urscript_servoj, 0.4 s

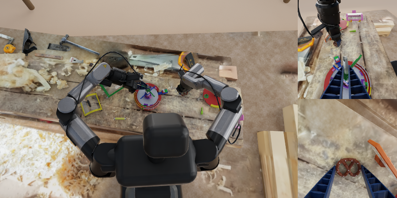R joints -83 -58 92 -79 87 -63 112, 423 -240 14, 0 0 -100, 33 -95 0, 53. L joints -76 60 -70 -79 -30 -61 -4, 400 21 201, -15 -85 -50, -99 17 0, 8. Camera -14 33 1271, 30 -2 -95, -5 -100 1
servoj([-1.4473, -1.0119, 1.6095, -1.3863, 1.5128, -1.1049, 1.9604]) # right
rq_move(120) # right
servoj([-1.3215, 1.0454, -1.2294, -1.3806, -0.5322, -1.0674, -0.0664]) # left
rq_move(234) # left

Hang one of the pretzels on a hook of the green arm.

servoj([-1.4600, -1.0268, 1.6053, -1.4047, 1.5067, -1.1191, 1.9653]) # right
rq_move(224) # right
rq_move(255) # left
